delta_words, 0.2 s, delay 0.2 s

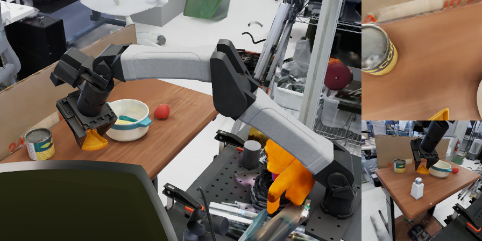R -218 623 850, -40 83 38, 71 1 71, 54. Camera 687, 0 56 83, 100 0 0

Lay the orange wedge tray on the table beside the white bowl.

R left 3 down 27 near 6 tipnear 1 ccw 8 tipright 3 close 18
